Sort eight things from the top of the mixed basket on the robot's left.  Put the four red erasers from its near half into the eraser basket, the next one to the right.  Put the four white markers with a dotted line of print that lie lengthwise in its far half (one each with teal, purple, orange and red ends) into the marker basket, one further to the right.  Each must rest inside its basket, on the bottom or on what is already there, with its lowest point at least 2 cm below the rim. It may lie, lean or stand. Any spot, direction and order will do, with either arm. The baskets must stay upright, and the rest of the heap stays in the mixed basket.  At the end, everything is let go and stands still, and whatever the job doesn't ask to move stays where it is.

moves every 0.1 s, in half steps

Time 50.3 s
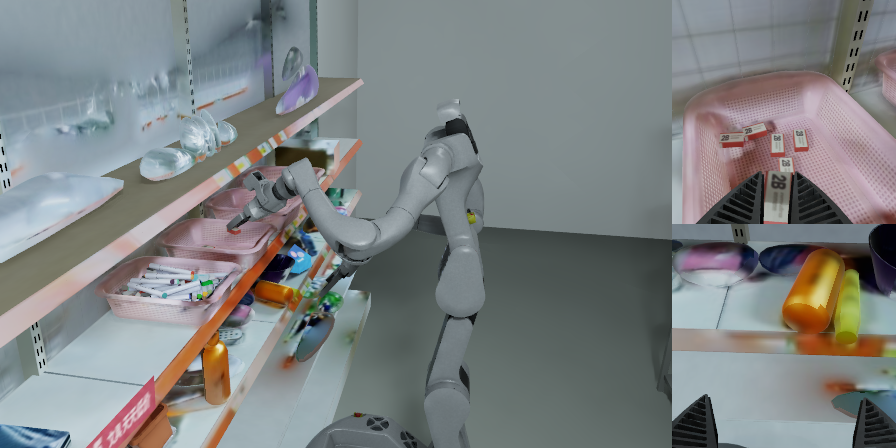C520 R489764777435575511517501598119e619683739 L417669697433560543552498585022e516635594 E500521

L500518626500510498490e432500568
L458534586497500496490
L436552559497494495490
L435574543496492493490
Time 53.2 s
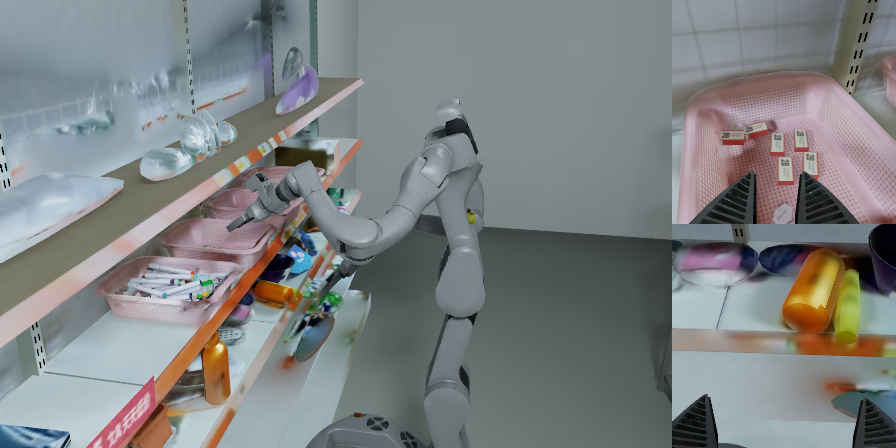C520 R489764777435575511517501598119e619683739 L417670694430559539547497588034e518632591 E500521

L464506358497470496500
L460506361498472498500e545454459
L456504362497472496500e540454466
L447498374497478496500
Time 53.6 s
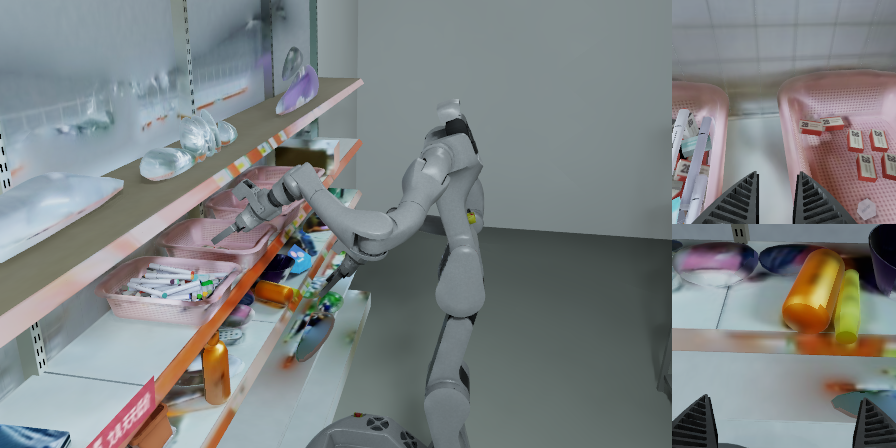C520 R489764777435575511517501598119e619683739 L409670668425561525529497596031e526625584 E500521

L434490385498482498500
L430498396496486499500
L429504408498490498500
L445520427499492496500
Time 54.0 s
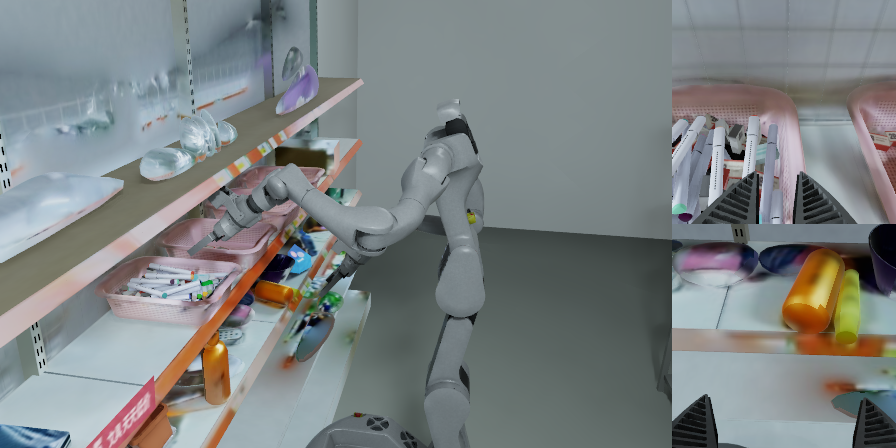C520 R489764777435575511517501598119e619683739 L396671648424563517520497598031e526622584 E500521

L460526441500494498500e491516508
L480516469e497516505
L498514492
L502506500
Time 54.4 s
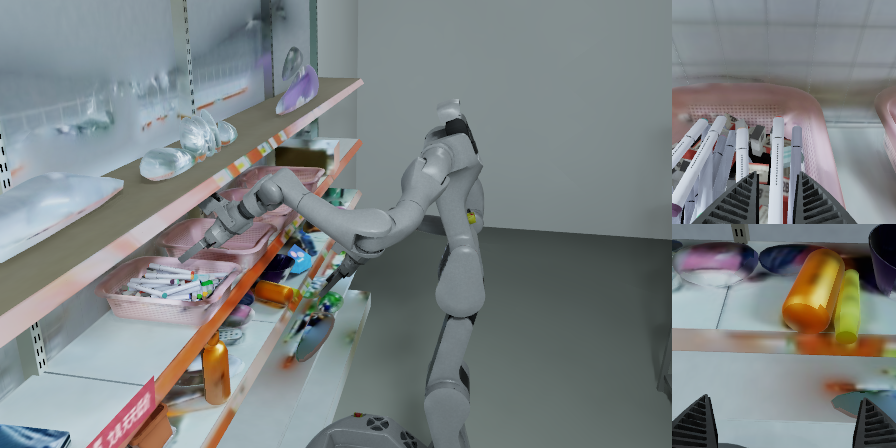C520 R489764777435575511517501598119e619683739 L392673643424563516518497598031e525624584 E500521

L502504498
L502504498
L500500498
hold
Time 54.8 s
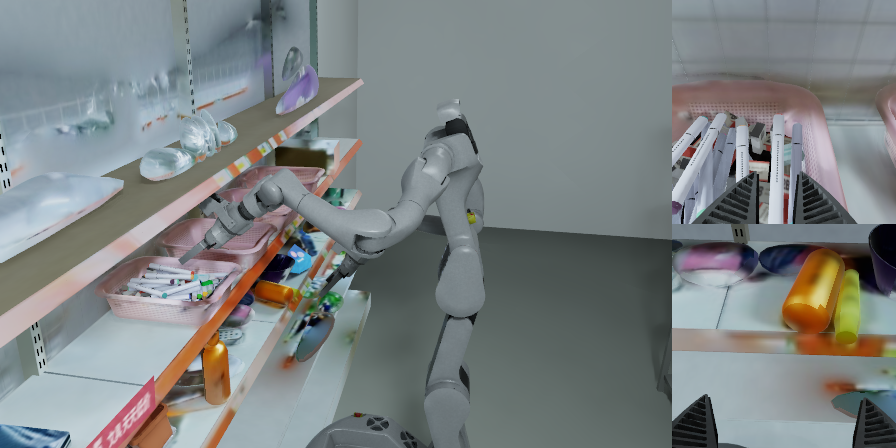C520 R489764777435575511517501598119e619683739 L392674643424563516518497598031e525624585 E500521

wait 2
L484502503
L469506506
L467516511
L469522510
